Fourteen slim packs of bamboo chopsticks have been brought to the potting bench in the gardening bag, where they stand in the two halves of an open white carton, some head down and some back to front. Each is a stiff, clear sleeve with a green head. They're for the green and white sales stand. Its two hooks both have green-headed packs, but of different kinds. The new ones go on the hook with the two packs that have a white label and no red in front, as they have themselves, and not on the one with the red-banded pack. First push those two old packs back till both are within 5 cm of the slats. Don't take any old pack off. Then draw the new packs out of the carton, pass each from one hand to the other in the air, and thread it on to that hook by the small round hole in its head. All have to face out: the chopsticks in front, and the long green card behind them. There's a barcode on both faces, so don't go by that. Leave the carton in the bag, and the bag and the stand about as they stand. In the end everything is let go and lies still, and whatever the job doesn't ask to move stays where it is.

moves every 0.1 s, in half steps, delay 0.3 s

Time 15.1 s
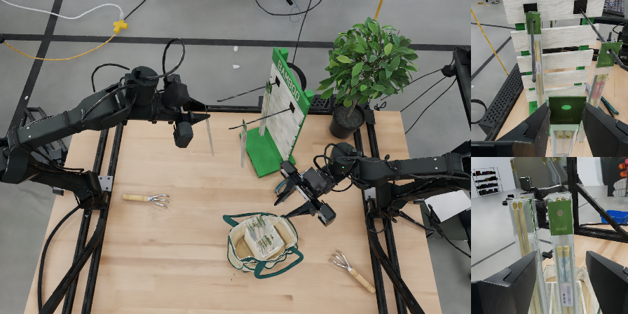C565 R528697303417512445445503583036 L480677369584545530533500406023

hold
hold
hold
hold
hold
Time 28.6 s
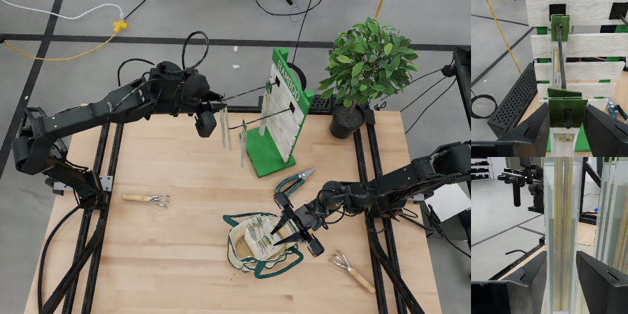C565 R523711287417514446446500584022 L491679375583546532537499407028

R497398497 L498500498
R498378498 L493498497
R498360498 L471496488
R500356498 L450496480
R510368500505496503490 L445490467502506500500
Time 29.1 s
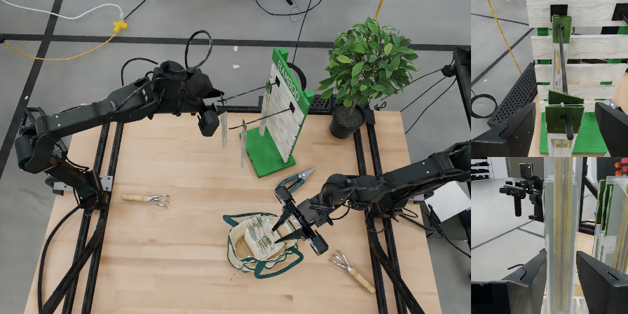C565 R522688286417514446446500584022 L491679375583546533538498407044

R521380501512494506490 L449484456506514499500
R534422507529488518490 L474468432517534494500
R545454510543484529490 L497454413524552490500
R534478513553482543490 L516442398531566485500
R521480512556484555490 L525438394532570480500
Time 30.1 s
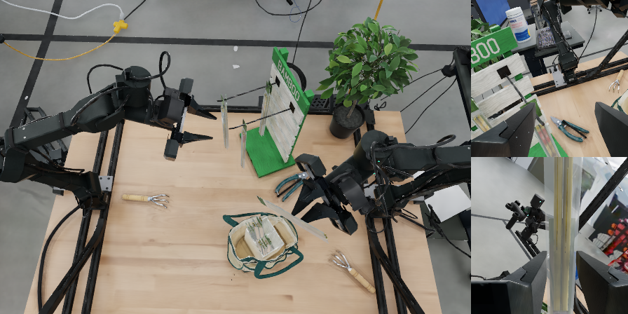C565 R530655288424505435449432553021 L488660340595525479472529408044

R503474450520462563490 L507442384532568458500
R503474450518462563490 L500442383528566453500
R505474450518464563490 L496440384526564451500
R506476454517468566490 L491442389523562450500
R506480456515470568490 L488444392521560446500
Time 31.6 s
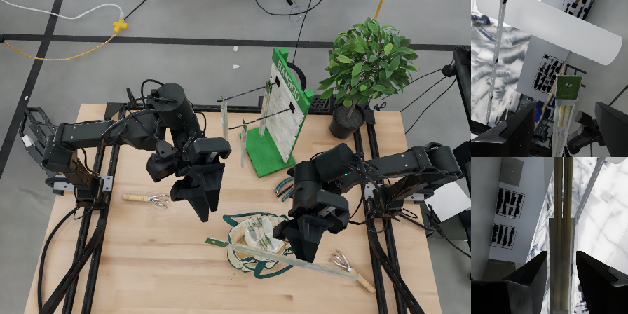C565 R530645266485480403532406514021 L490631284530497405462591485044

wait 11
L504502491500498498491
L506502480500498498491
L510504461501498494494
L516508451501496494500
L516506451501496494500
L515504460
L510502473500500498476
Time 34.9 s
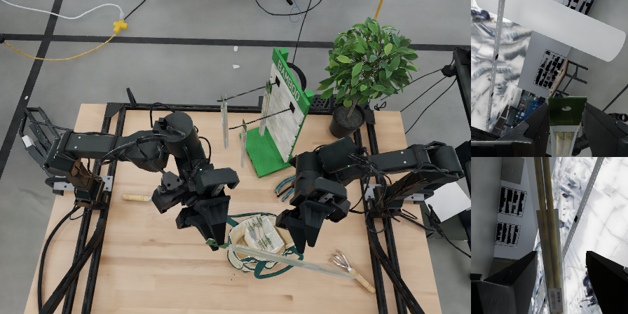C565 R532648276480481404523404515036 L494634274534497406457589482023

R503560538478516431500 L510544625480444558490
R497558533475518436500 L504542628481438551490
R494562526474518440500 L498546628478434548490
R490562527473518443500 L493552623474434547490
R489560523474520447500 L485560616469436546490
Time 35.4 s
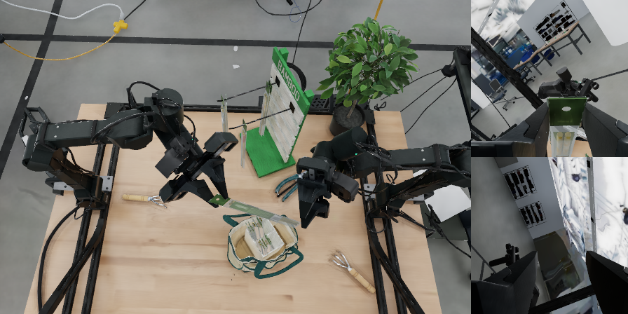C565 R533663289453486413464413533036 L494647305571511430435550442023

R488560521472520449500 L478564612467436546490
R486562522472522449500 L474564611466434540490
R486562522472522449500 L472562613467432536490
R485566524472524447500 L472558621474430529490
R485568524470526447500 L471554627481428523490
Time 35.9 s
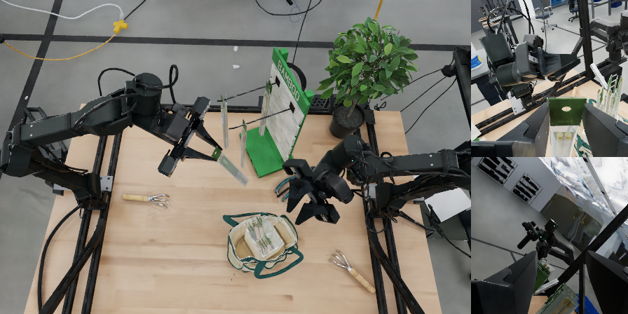C565 R531677295435492424441442557036 L489661331590530469464513408023

R487566525470526449500 L475546627489430513490
R489562525471526451500 L480542628496434509490
R492546520477520462500 L489528597501452504490
R494534512484514473500 L495520569503466503490
R497516507491508488500 L501508531500484500490
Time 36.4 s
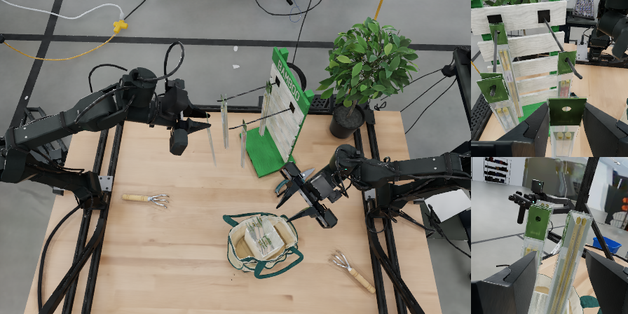C565 R527694301419508441441487580036 L482675362588544520523497403024

R500506502 L500502510
hold
hold
hold
hold
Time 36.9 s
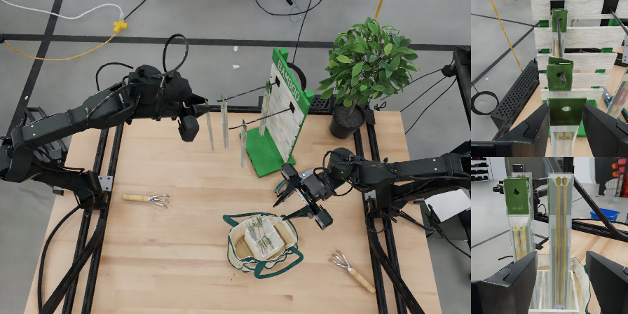C565 R527698302417514446446500584036 L481677371583545533538499407024

hold
R493508497 L504500501
R488518494 L507498505
R479538488 L514500509
R470550484 L521498510500500502490
R467548483 L523502509
R470542484 L521502510
R475528487 L516504509
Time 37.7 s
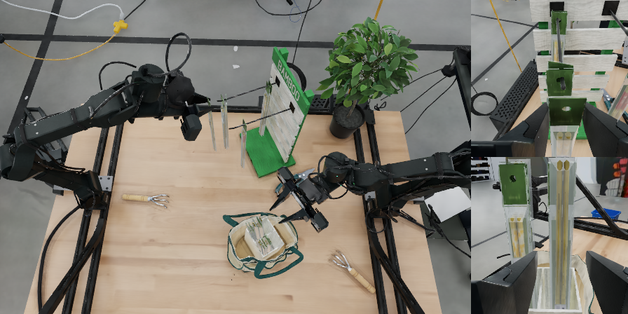C565 R523704300417513446445500584036 L484677372583545533537498407024

R481518488 L513504505
R488506492 L511504504
R493504495 L509504504
R496502499 L505502503
L503502503
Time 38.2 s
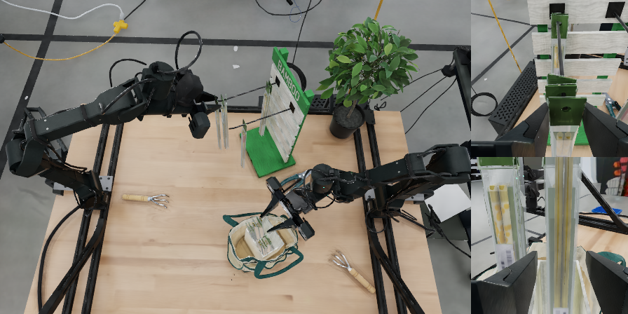C565 R518711297417514446445500584036 L488678373583546532537499407024

hold
hold
hold
hold
hold
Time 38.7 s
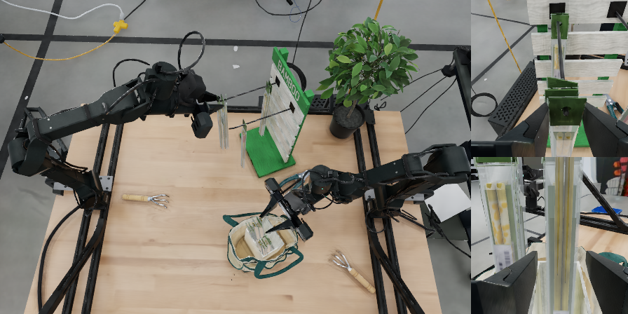C565 R517711297417514446445500584036 L488679374583546533537499407024

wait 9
R500500500500500498477 L504500499
R500498500500500500477 L506500501
R500500500500500500486 L512502506
R500500500500500500493 L516504509
R500494500500500500493 L514502509500498500523
R500486500500500500493 L512500508500498502523
R498458498 L507498505500500500517
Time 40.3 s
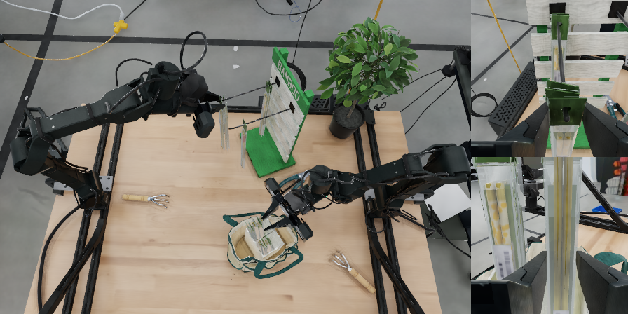C565 R517711297417514446445500584021 L491679375583546532537499407024

R498430498
R497396497 L496502499
R497378497 L493498497
R499360496 L473498488
R500358498 L453496482
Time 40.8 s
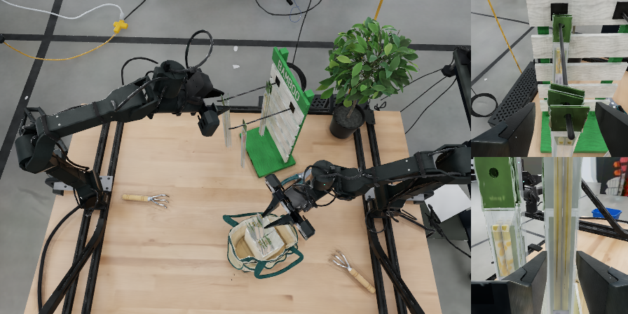C565 R516698297417514446445500584021 L492680376582546533538499407045

R502366502508500506490 L444492472502504500500
R506378507513500511490 L447488467504508499500
R511418512529496528490 L470478449512524497500
R514446515542492542490 L487468435518536496500
R514472499551484554490 L506456417524552490500
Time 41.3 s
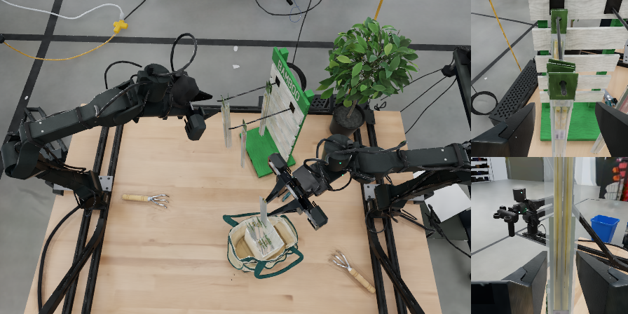C565 R516662297416512447446492583021 L481677369584545530533500406045

R516478480551476560490 L516450406527560486500
R518484461545470562490 L523444394532568478500
R518484455538466559490 L524442390535570476500
R520484450531466557490 L521438386536570469500
R522482450529468555490 L517438385535570465500
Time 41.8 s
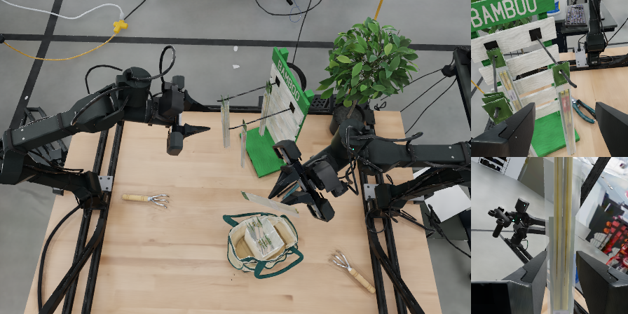C565 R519655295423498436449440562021 L484667350594533498492517402045

R522482450527470555490 L513440384532568462500
R522482450525470556490 L510440383532568460500
R522482450523472556490 L504440382531566456500
R523482450521474557490 L500442383530564452500
R522482450517476558490 L492442385527562447500
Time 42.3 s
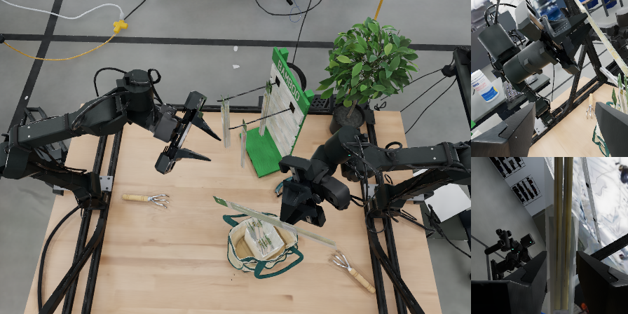C565 R524650281452485413476407529021 L490649318582510443448556435045

R523482450516478560490 L489444386525560445500
R523482456512482555490 L487452398521552448500
R520484461509486549490 L486456411518546451500
R513488475506490534490 L489472443511530467500
R507494486504494520490 L492486467506518480500
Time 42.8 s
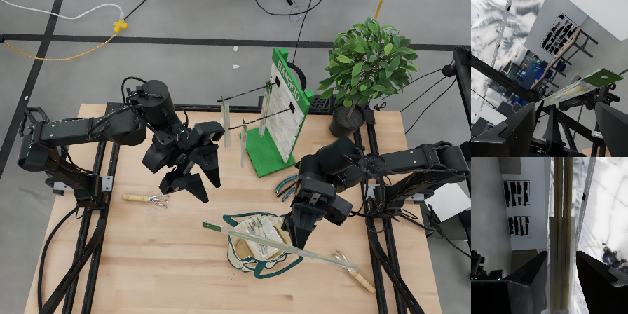C565 R529646270477481405517403515021 L489636291547498412456586474045

R503498495502498508490 L497496488503506493500
hold
hold
hold
hold
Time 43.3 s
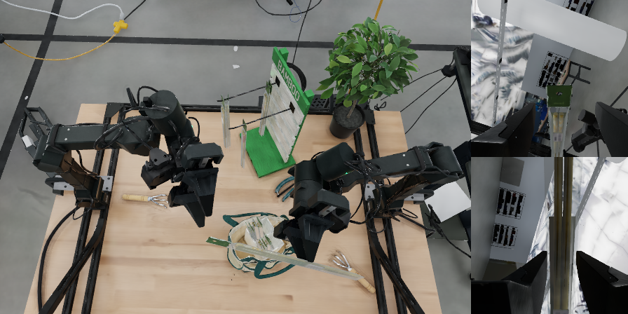C565 R531645266485481403532406514021 L488632283533496406467593484045

L506498492500500500491
L513498485500500500491
L522498468500500500494
L530500458
L527498457
L523502464
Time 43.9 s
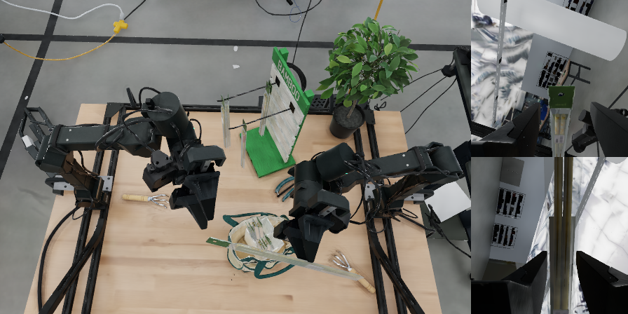C565 R531645266485481403532406514021 L490632280533496406467593484037

L513500477500500500476
L508500488500500500476
L503500495500500500485
L500498500500498500490
R500500500500500500516 L500500500500500500490
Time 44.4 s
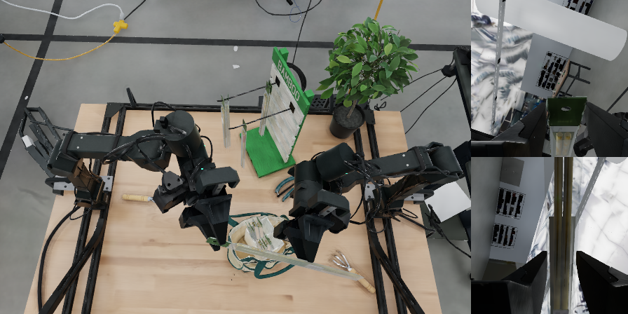C565 R531645266485481403532406514021 L495632272532496405467593485023

R500500500500500500516 L502502500500500500490
R500500500500500500513
hold
R499502506
R501504512
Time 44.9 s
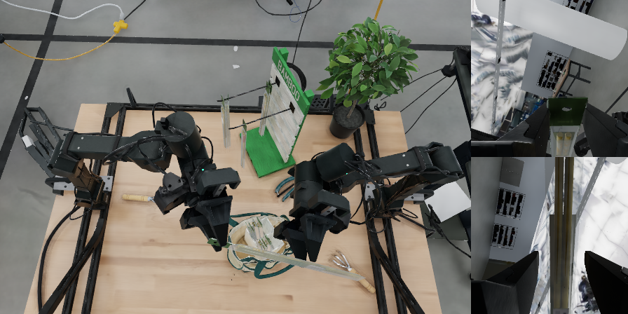C565 R531645266485480403532406514036 L495632272533496406467593485023

R504510536498502492500 L498506502500500508490
R510518551498504484500 L495510505499502515490
R510534561496508462500 L494526526492496537490
R511546559492512444500 L494538546488490556490
R511556549485514432500 L504546579484474565490
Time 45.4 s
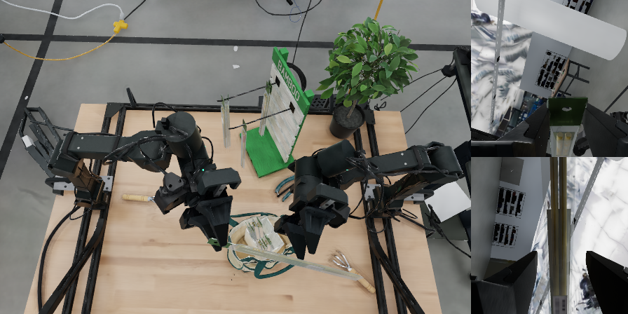C565 R531647273482480404526405514036 L495633272533497406463592484023

R510558537479516427500 L510548600484460563490
R508560525476516430500 L511548621482446557490
R504558520473516436500 L508546627481438553490
R499558515472516441500 L500546627480432548490
R496558511473518445500 L492550621478432546490
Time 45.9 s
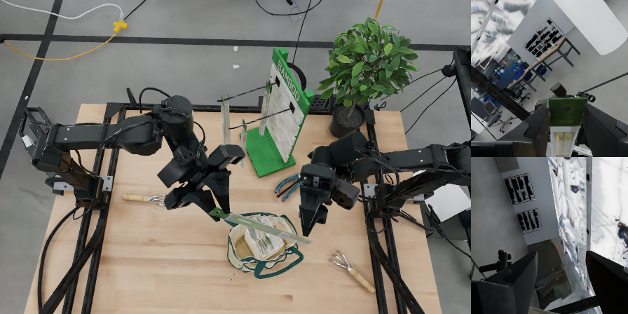C565 R535661284458484411471409531036 L496646297560509421431556454023

R494560510474518448500 L483554615473434545490
R492558512474520450500 L478560612469436546490
R492558512474520450500 L472562613467434542490
R492560512474522448500 L469560616467430536490
R491564512474522448500 L468556622474428529490
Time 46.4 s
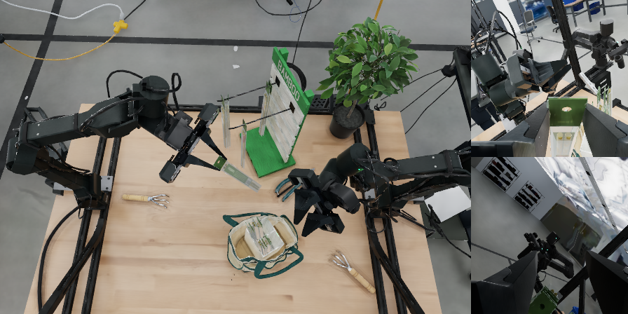C565 R534674287439488422444437554036 L492658324587526458453521415023

R491566514472524449500 L469554626481428523490
R491564516472526451500 L473548627489430515490
R493562514472526451500 L478542628496432509490
R494546512479520462500 L487530604499448504490
R496534509486514473500 L494520575502464502490
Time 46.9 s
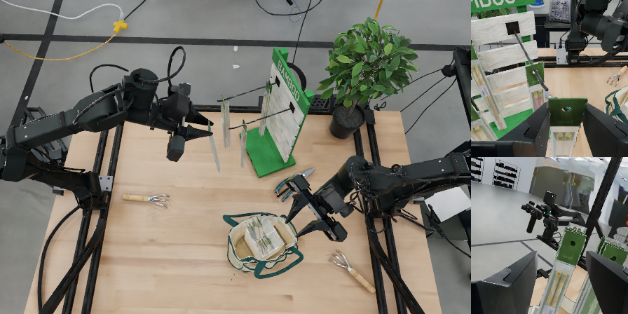C565 R532690290422503438439480576036 L483673355589544508510497401023

R497518505493506487500 L500510535502484500490
R498506502 L499502513500494500490
L500500502
hold
hold
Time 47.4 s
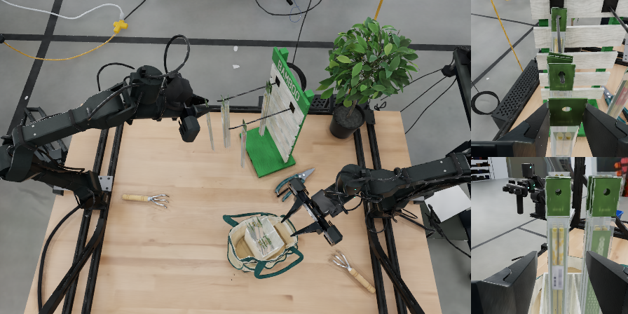C565 R531698292417514446446500584036 L481678371583546533538499407023

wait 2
R495508497 L502500502
R490518492 L507496505
R480536486 L516498507
R471548482 L523502509
R469548480 L521500510498500502490
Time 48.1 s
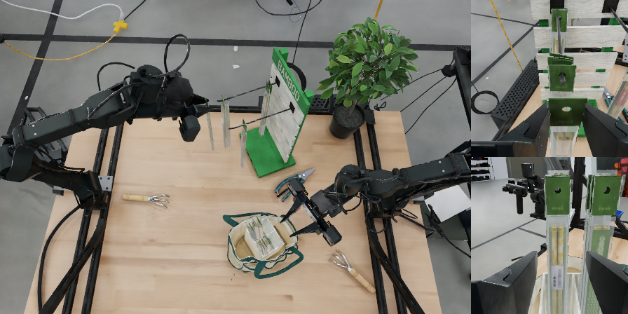C565 R530701291417514445445500583036 L482677371583546533538499407023

R471542480 L519500510
R478526483 L516502507
R481516488 L513506505
R488506492 L511506504
R493502497 L511506504
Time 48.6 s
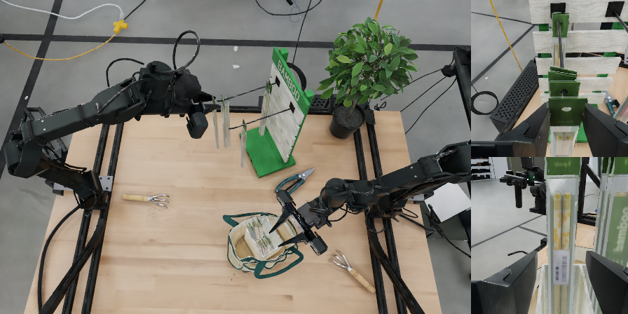C565 R524710287417514445445500583036 L486678373582547533538499407023

L507502503
L506502501
hold
hold
hold
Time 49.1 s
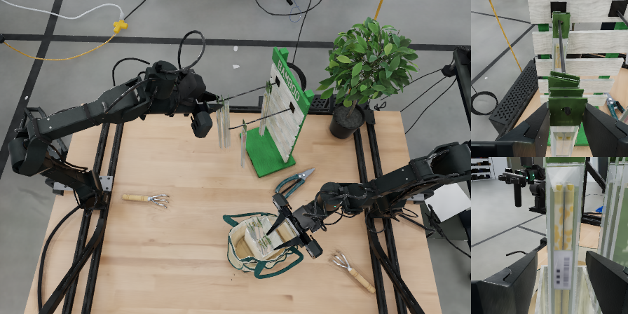C565 R522711286417514445445500583036 L488678374582547533538499407023

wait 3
R500500498500500500477 L502502502
R500502500500500500477 L505504503
R500500500500500500486 L511504504
R500498500500502500493 L516504507
R500492500500500500493 L516502507500500500523
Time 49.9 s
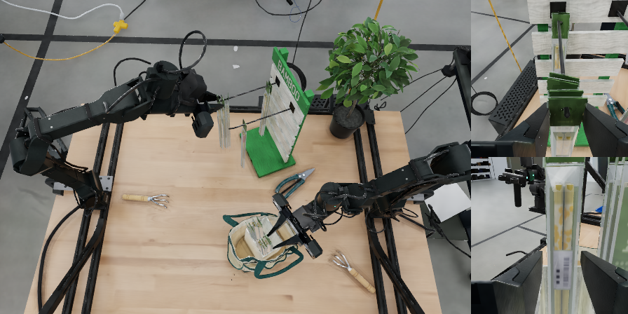C565 R522711286417514446445500584021 L489679374582547532537499407023

R500488500500500500493 L513504505500500500523
R498460498 L507500505500500500517
R497432497 L504502501
R497398497 L498498498
R499376496 L493498497
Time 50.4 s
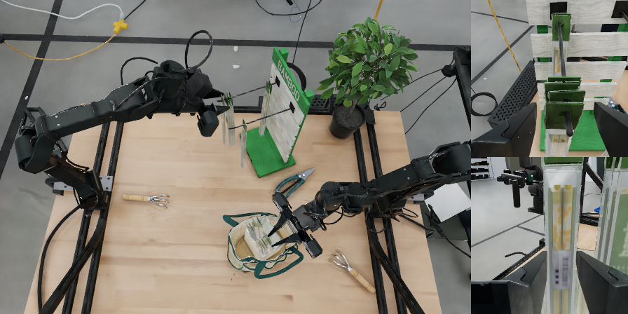C565 R522705286417514446445500584021 L492679376582547532537499407044

R500362498 L471498488
R500358498 L452500480
R505368495495496495490 L446494471502504500500
R511378493488492491490 L447488465504510499500
R511412483468484478490 L465476446511526495500
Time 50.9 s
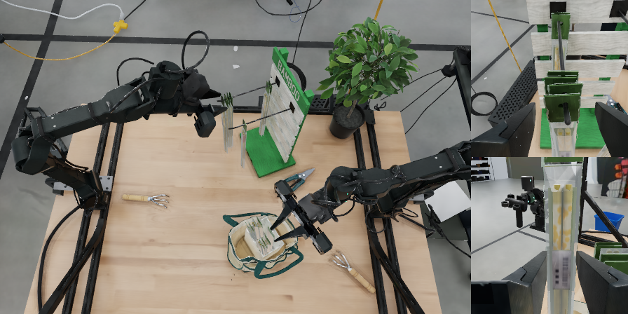C565 R520677285417514446445500584021 L487679374582547533538499407044

R509438475454474467490 L485468432517540494500
R493462471446468461490 L501454412526558488500
R481470469444464461490 L506444398531568483500
R469474472447464467490 L510442389534572478500
R467470473453464472490 L511438387535572474500
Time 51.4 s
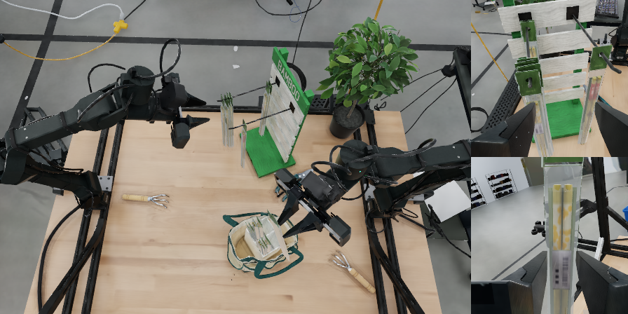C565 R521655281429511430437535569021 L481672360591540514512507401044

R468472478459464474490 L507438384534572470500
R469474480464464475490 L504440382532574468500
R467480483470466478490 L498444384529572467500
R468480485475466481490 L493442380528572463500
R468482487480468484490 L488444384526570459500
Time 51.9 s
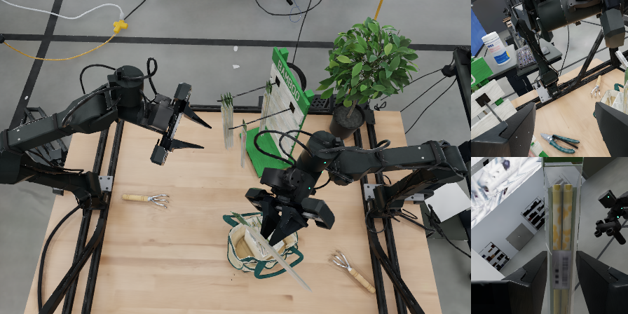C565 R511648274457492410437574523021 L484654328588519457453541422044

R468484487482470486490 L482442385521570456500
R469490489487472487490 L476446386518570455500
R469492489489474488490 L472448387516570453500
R477494491492478492490 L471458408514558460500
R482496494495484495490 L474466430509544467500
